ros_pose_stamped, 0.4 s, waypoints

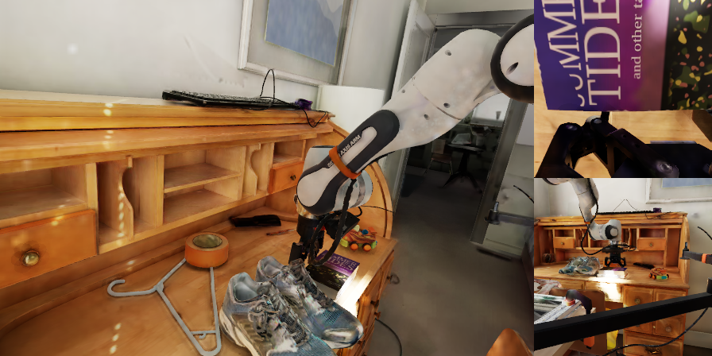R 638 -235 11, 0 0 -100, 3 100 0, 83. Camera 362 466 456, 50 -83 -26, -84 -54 10
pose: {position: {x: 0.6378, y: -0.2353, z: 0.0111}, orientation: {x: 0.016, y: 1.000, z: 0.001, w: 0.000}}
gripper: {position: 0.0826}

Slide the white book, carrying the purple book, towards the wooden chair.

pose: {position: {x: 0.6244, y: -0.2367, z: 0.0091}, orientation: {x: 0.008, y: 1.000, z: -0.002, w: 0.000}}
gripper: {position: 0.0834}
